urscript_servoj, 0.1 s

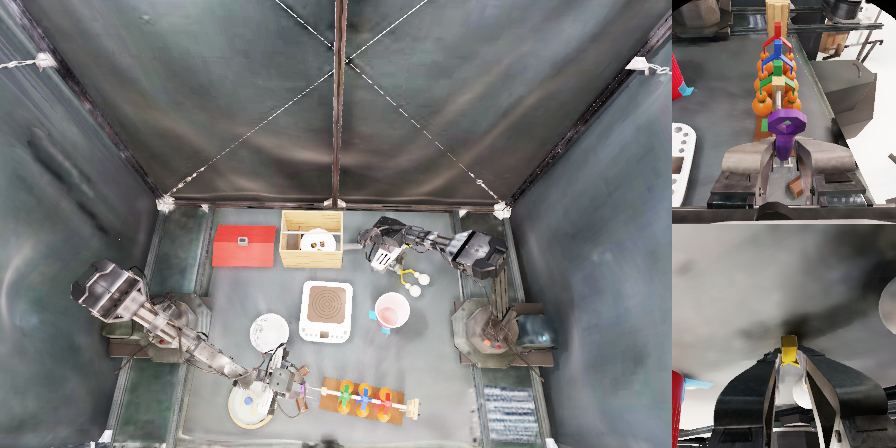R joints -38 26 12 1 77 0, 200 -214 18, -27 -34 -90, 78 -63 0, 9. L joints -30 -5 42 89 14 -103, -174 68 144, -19 -79 -58, -98 19 6, 14. Camera -226 7 1233, 43 -1 -90, 2 -100 2
servoj([-0.6620, 0.4479, 0.2146, 0.0122, 1.3404, 0.0045]) # right
rq_move(220) # right
servoj([-0.5165, -0.0935, 0.7363, 1.5521, 0.2388, -1.7963]) # left
rq_move(204) # left

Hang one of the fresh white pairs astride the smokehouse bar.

rq_move(255) # right
servoj([-0.5051, -0.0579, 0.7228, 1.5790, 0.2506, -1.8177]) # left
rq_move(254) # left
